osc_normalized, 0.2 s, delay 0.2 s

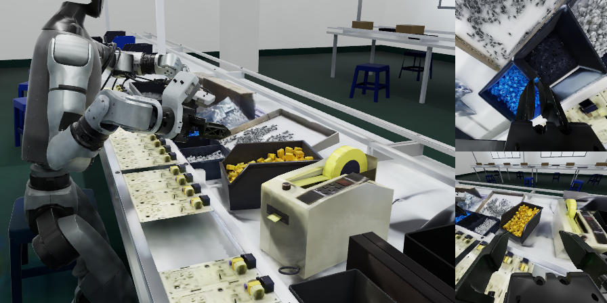R 238 -271 234, 87 40 -30, 41 -91 -4, 82. L 322 226 86, 20 -10 -97, -67 -74 -6, 7. Camera 20 -1056 467, 29 90 -33, 95 -31 0

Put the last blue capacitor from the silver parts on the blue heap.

[0.000, 0.000, 0.000, 0.000, 0.000, 0.000, -1.00, 0.001, 0.060, -0.031, -0.033, -0.012, 0.059, 1.00]
